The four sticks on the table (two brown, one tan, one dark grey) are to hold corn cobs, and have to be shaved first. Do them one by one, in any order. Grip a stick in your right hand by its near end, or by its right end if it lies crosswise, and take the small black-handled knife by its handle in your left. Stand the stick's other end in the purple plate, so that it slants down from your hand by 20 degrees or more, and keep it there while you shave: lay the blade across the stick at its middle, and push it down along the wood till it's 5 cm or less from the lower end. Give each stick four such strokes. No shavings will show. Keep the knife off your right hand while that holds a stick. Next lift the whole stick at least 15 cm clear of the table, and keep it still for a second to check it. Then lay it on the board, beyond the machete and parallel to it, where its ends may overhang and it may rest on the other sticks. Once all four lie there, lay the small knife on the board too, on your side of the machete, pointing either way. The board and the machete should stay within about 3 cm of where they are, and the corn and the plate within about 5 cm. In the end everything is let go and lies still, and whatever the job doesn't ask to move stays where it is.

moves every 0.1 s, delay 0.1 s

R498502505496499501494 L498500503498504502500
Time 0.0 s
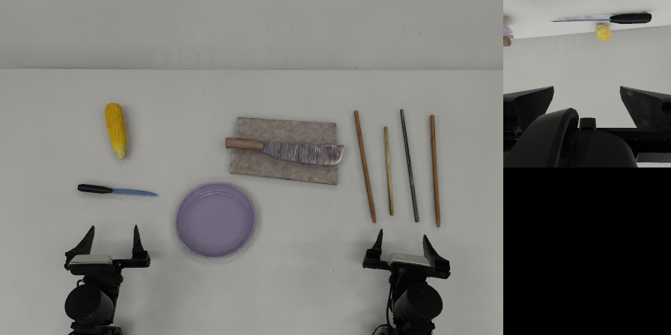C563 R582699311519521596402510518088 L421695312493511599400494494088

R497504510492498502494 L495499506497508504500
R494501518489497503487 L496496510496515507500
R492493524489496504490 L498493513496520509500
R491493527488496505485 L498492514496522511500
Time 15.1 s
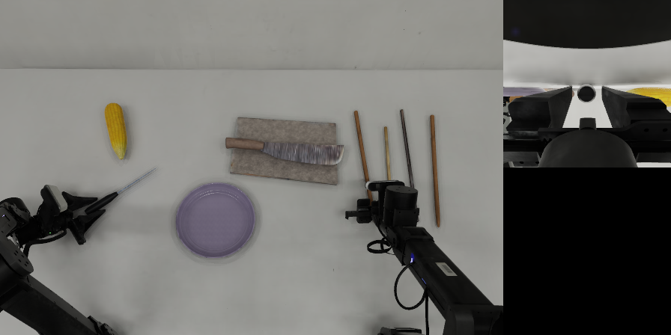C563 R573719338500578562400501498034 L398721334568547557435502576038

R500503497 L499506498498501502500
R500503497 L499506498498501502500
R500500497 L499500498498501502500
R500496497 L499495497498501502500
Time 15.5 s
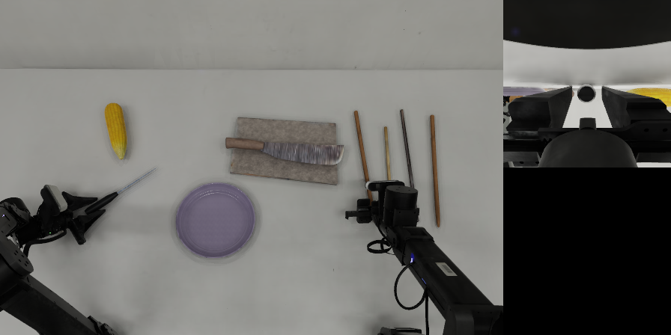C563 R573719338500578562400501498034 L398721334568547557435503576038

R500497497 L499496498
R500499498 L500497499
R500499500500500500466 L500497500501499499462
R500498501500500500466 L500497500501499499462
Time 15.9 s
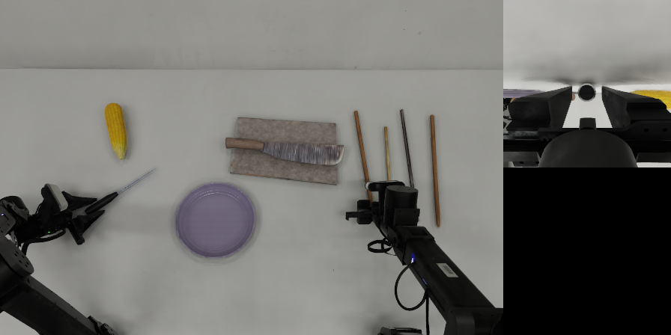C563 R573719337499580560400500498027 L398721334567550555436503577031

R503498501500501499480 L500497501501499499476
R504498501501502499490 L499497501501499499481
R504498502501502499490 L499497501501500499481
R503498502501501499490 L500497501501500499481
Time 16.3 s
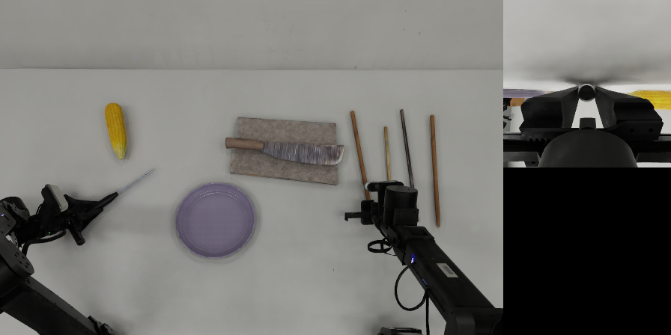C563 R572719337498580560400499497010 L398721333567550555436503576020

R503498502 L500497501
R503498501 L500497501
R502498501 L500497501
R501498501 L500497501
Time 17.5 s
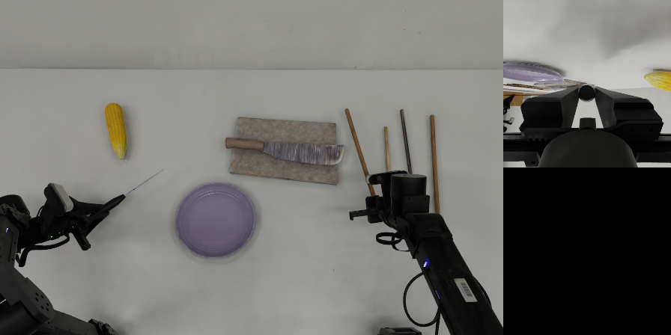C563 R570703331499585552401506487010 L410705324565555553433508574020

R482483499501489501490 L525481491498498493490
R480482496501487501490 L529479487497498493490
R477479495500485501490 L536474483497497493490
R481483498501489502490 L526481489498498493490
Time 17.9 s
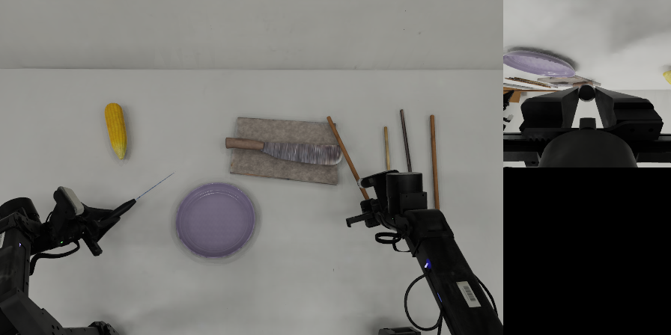C563 R565700327495588547404508474010 L419700319564557552431514571020

R482484497501489501490 L525482489498498493490
R480482496500487501490 L529481485497498493490
R478479495500486501490 L535476481497498493490
R482483497501489502490 L526482487497498493490
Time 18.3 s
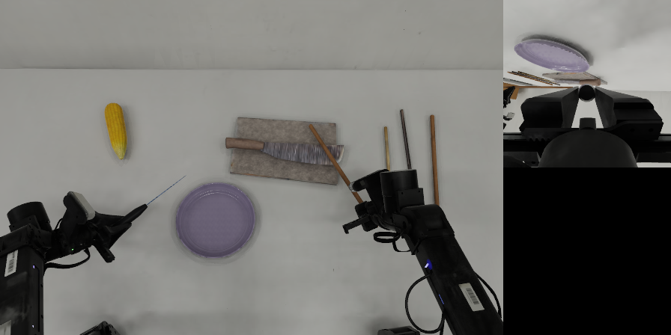C563 R561696324492590542408510461010 L428695313564558551429519568020

R481485496500489502490 L526484485497498493490
R479482495499488502490 L529483481496498493490
R476480493499486501490 L534479478496498492490
R482485496500490502490 L525484485497498493490
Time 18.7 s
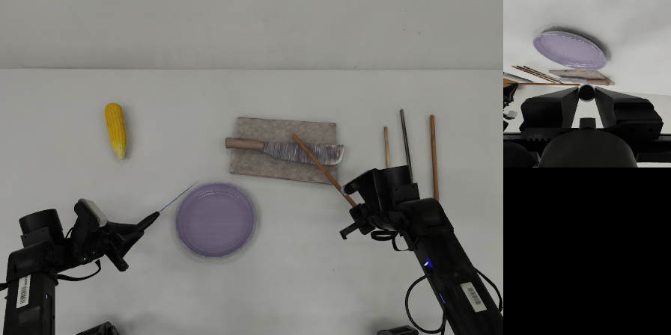C563 R556693320490593536414510450010 L437691307564559550427524564020

R482486496500490502490 L524486483496498493490
R480484495499488502490 L528485479496498493490
R477481493499486502490 L533482474496499493490
R482485495500490503490 L524485482497499493490
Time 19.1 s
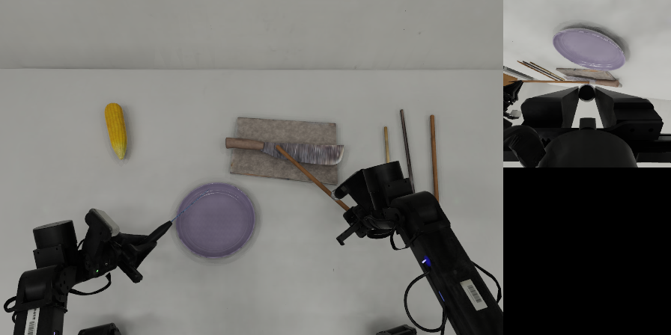C563 R552689317489595530422510439010 L446687300564559549426530560020

R481485494499489503490 L522488481496498493490
R479484493499488502490 L526488477496498494490
R476482491498486502490 L530485472496498493490
R482486494499490503490 L521488481496498494490
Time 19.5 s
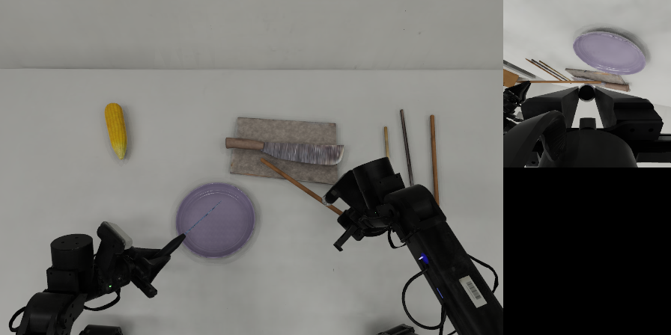C563 R547686313488596524430509429010 L455684291565560547426536557020

R482486494499490503490 L520489481496497494490
R479485492498489502490 L524488475496498494490
R476483490497487502490 L528486471496497492490
R483487493498490503490 L518488481496496493490
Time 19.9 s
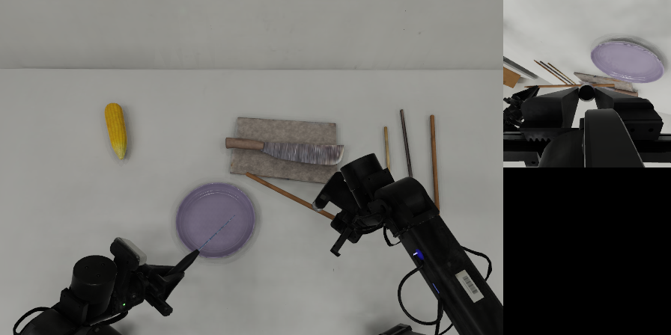C563 R542682310489598518440508420010 L463683282565561545425540553020

R480484489497488502490 L517487483496495492490
R474480486496484502490 L520487478496497493490
R478484489497487502490 L517489483496498493490
R480497489497489502490 L508490494498497494490
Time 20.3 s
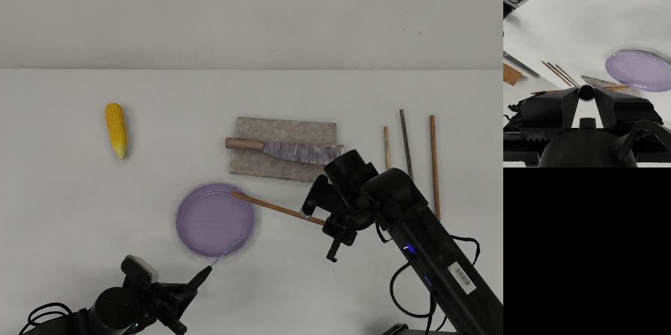C563 R537678306490599511453505412010 L469682275565562544425545549020

R479504489496489502490 L504491498499499495490
R480505491497489503490 L504492497499502495490
R486507495498494504490 L504493497499502496490
R489507498500497506490 L505493495499503496490
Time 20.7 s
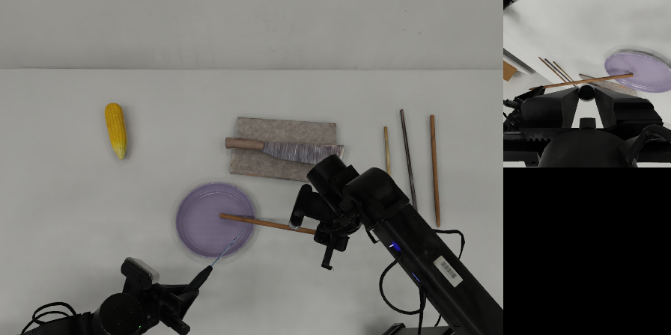C563 R534680302493600505464502407010 L470681275564561546424546545020

R490506499501499506490 L505493495500503496490
R491505499501499505490 L503494497500502496490
R491505500500499505490 L502496498
R492505500500499505490 L501498499
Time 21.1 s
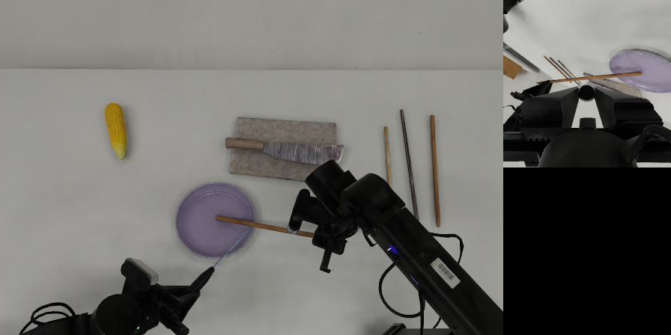C563 R533684302492600505465502406011 L471680274567559545426548547020

R492505500500499505490
R492503500500499504490
R492500500500499504490
R492498500501499504490
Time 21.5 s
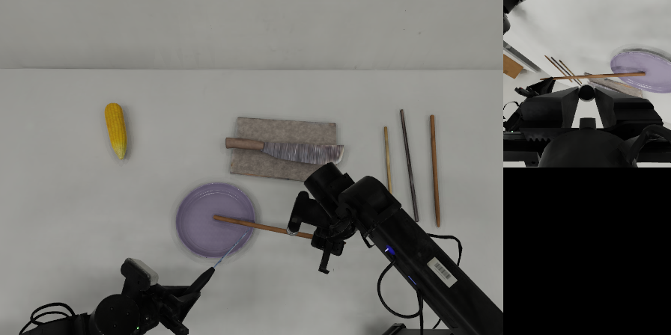C563 R533686302492600504465501406011 L471679274567559545426549547020

R493498499501499505490
R493497500501499505490
R493496500500499504490
R493496500500500504490
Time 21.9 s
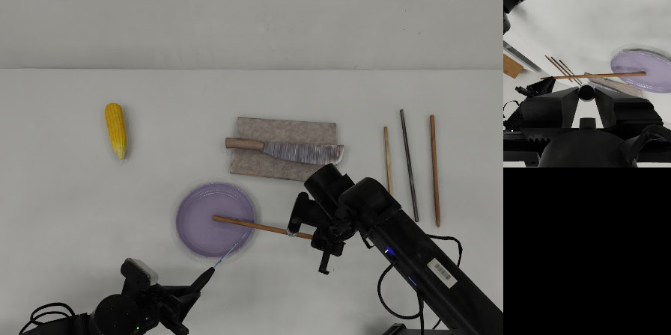C563 R533687302491600505465501406011 L471679274567559545426549547020

R494497500500500503490
R496498500
R498498501
R499499501
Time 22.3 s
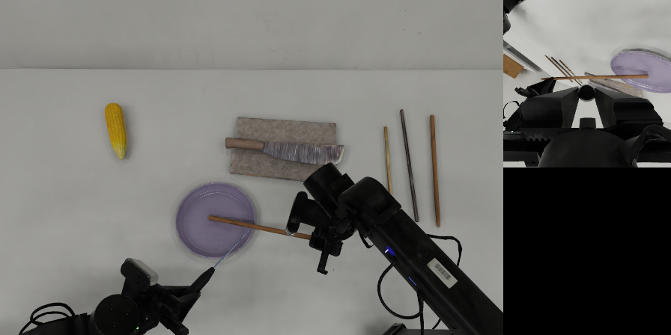C563 R531686302489599504466500406011 L471679274568559544426549547020

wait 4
L510504510500500502490
R500500500500500499490 L521507520501501503490
L528508526502502504490
L520505518502502502490
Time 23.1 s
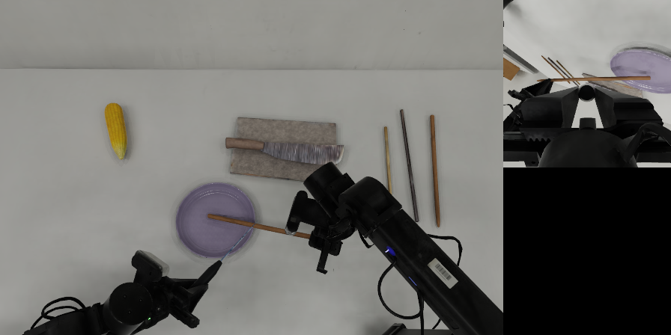C563 R531686302488599505465500406011 L475681279566561545425547546020

R501501499499500497490 L519504519
R501501499499500497490 L522505523
L526508527501502501490
L525510512496507504490
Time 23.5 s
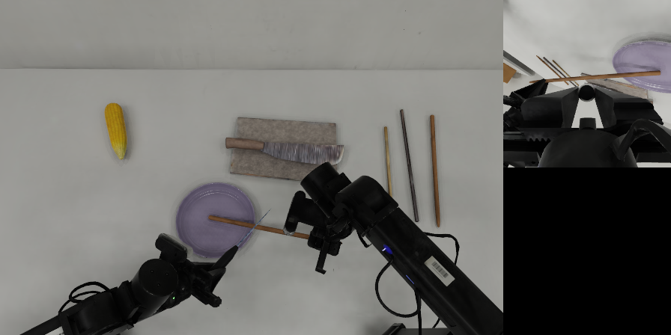C563 R531686302490599504465500406011 L483684287564562545424545546020

L523512496492512507490
L508513493493509506490
L494513497496503504490
L479518502497496504490
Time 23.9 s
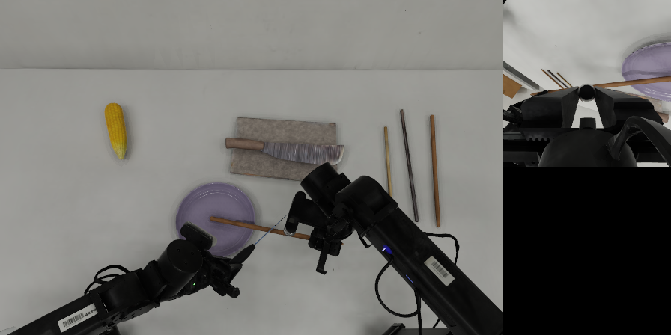C563 R531686301491600503465500406011 L489687289564568535426544550020

L470524505497493504490
L471524505497492504490
L472523506497492504490
L470523508497490503490
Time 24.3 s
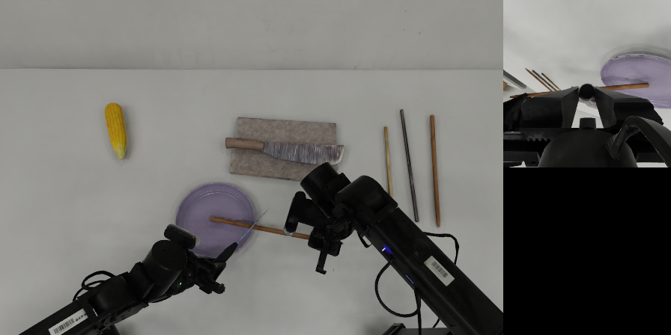C563 R531686302491600504465500406010 L480693291559570539420543542020

L473521507498491503490
L474520507497491503490
L471521509497489504490
L475519507497491504490
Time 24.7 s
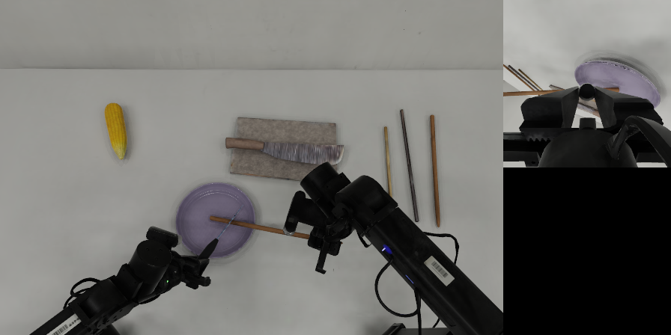C563 R531686302491600504465501406010 L470700294552573545414542530020

L484507505500494501490
L489497504502496499490
L506487498503503497490
L520482492503509498490
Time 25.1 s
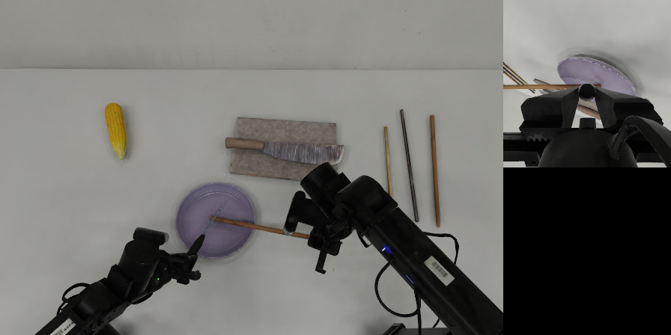C563 R531686302491600504465500406010 L465701296548572550413542524020

L522483491502510498490
L523483492502509498490
L526482492501510499490
L524482493501509499490
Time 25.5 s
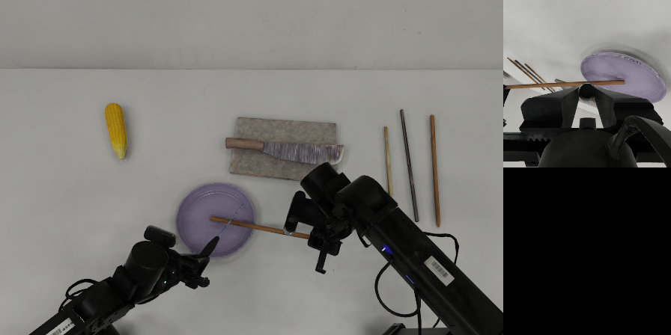C563 R531686302491600504465500406010 L474694293557569545418544536020

L524482494501509499490
L526481493501509499490
L526482493501509499490
L522497490498509502490
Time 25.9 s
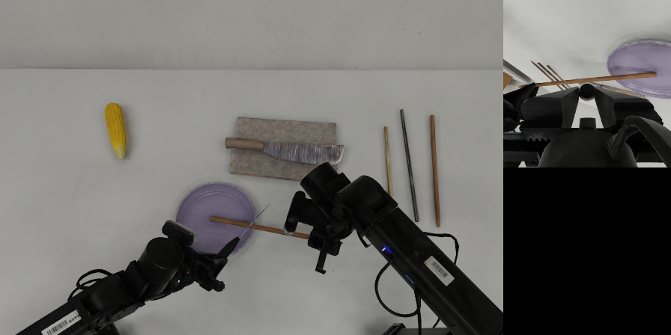C563 R531686302491600504465500406010 L484686291563566540424545546020

L520511487496509506490
L508515491496505505490
L495513498498501503490
L480516504498495503490
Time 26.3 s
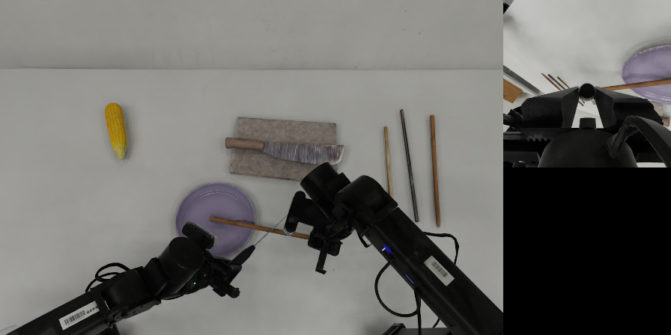C563 R531686302491600504465500406010 L489688288563570532426544551020

L471522507498492503490
L472521507498492503490
L472521507498491503490
L470522508497490503490
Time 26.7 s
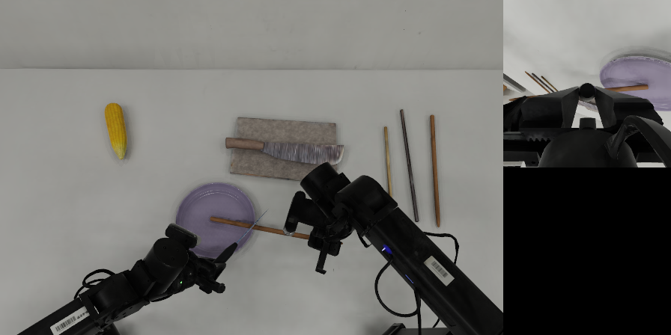C563 R531686302491600503465500406010 L480694290558572537420543542020

L474520507497491503490
L474519508497491503490
L472521509497489503490
L476518507497491503490
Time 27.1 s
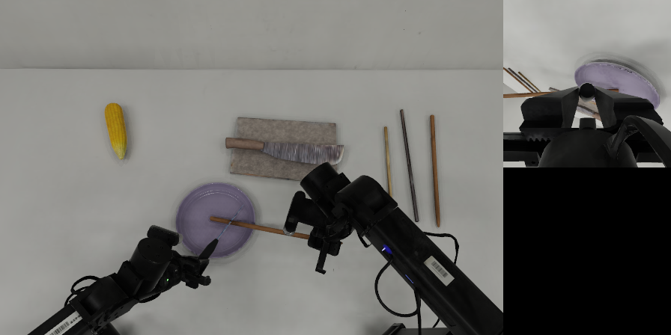C563 R531686302491600504465500406010 L470701294551574543414542530020

L485506505500494501490
L490496504502496499490
L505487498503503498490
L519483492503509498490
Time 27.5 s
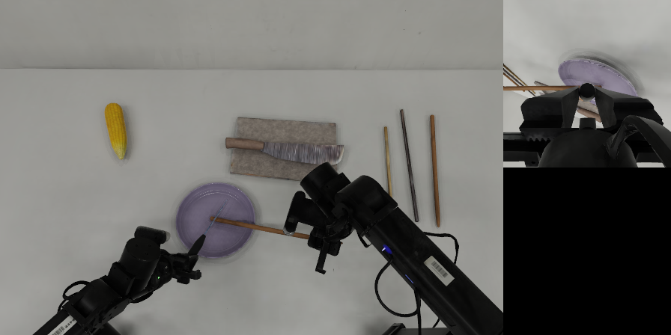C563 R531686302491600504465500406010 L465701296548574547413542524020

L522484491503510498490
L523484492502510498490
L526481493502510498490
L524481493502509498490
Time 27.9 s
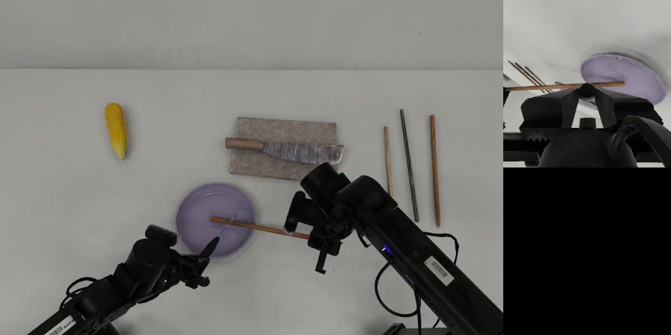C563 R531686302491600504465500406010 L473694293557570543418544536020

L525481493502509499490
L527480493501509499490
L525482494501508499490
L521498491498508503490
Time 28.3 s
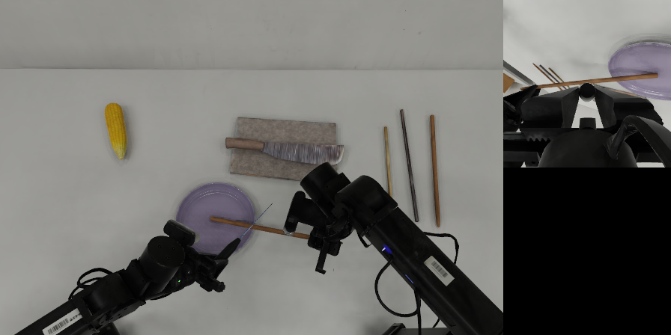C563 R531686302491600504465500406010 L484686290564567538424545547020

L519512488495509506490
L506516492496505506490
L494514497497501504490
L480517504498495503490
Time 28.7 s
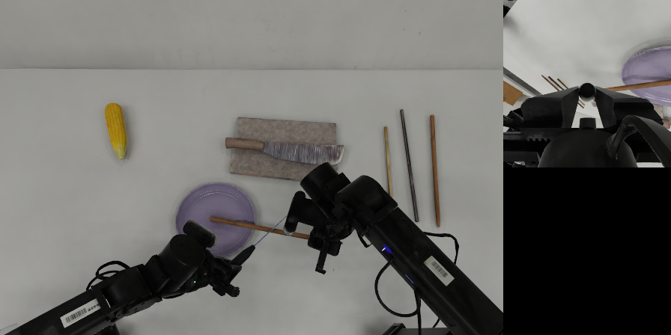C563 R531686302491600504465500406010 L489688288563571530426544551020

L471523507497492504490
L472521506498492503490
L472521506497492503490
L470522508497490503490
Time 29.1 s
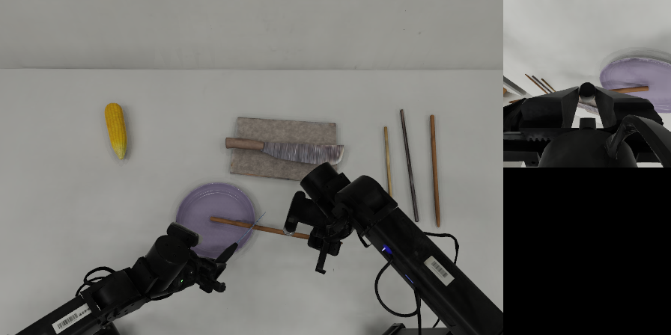C563 R531686302491600504465500406010 L480694290558573535420543542020

L474520507497491503490
L474520507497491503490
L471520509497489504490
L476518507497491503490
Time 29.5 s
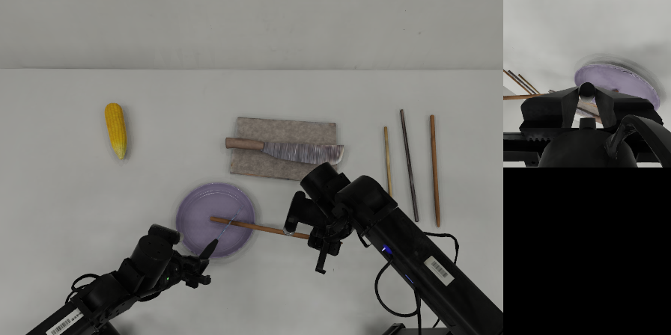C563 R531686302491600504465500406010 L470701294551576541414542530020

L485506505500494501490
L491496504502496499490
L506487498504503498490
L519482492503509497490
